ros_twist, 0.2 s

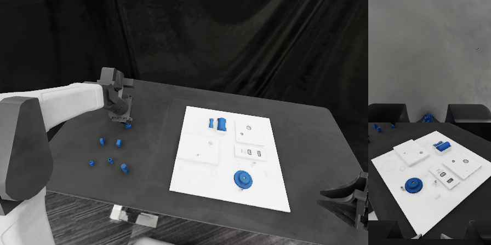R 287 -334 116, 48 64 -59, 79 -61 -2, 30. L 482 304 25, 49 6 -87, 11 -99 0, 12. Camera 128 34 548, 61 6 -79, 17 -98 5

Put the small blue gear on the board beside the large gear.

right_twist: {linear: {x: 0.000, y: 0.000, z: 0.000}, angular: {x: 0.00, y: 0.00, z: 0.00}}
right_gripper: {position: 0.030}
left_twist: {linear: {x: -0.068, y: -0.056, z: 0.118}, angular: {x: -0.01, y: 0.03, z: -0.13}}
left_gripper: {position: 0.000}
